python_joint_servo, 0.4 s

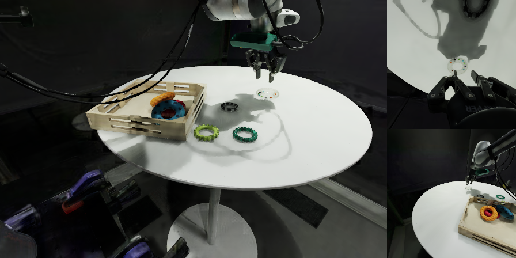R joints 5 46 -2 -74 -1 136 5, 814 39 74, 26 0 -97, 0 100 0, 48. Camera 167 -317 291, 55 64 -53, 75 -66 -2
arm.servo_j([0.081, 0.799, -0.042, -1.299, -0.024, 2.365, 0.090])
arm.gripper.move(0.048)

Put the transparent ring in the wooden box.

arm.servo_j([0.101, 0.907, -0.045, -1.205, -0.024, 2.378, 0.113])
